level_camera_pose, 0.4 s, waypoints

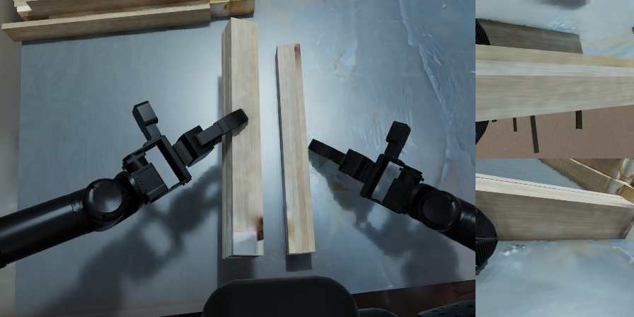R 184 990 305, -69 46 55, 57 82 2, 0. L 3 856 319, 76 29 58, 35 -94 2, 66. Camera 1012, 0 96 27, 100 0 0
R546747326431546555557582502000 L501714330576529558535406502066

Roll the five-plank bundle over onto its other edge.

L501719330563551558562421502024
